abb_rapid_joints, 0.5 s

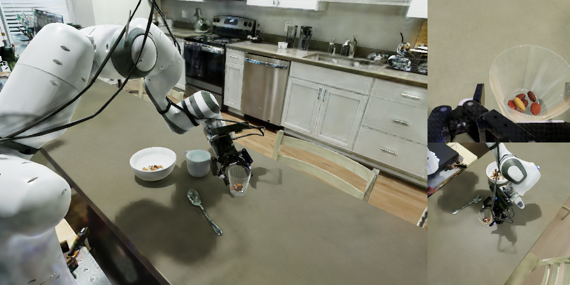R joints 21 44 -9 -93 -41 102 -39, 589 -42 48, -21 -80 -57, -97 26 0, 88. Camera -9 -496 609, 63 61 -49, 71 -71 2
MoveAbsJ [21.3,44.4,-8.9,-92.6,-40.7,101.7,-39.4], vmax, fine, tool0;
g_MoveTo 88.1;

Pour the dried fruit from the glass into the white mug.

MoveAbsJ [21.1,43.3,-8.9,-93.9,-40.7,102.3,-39.4], vmax, fine, tool0;
g_MoveTo 31.6;
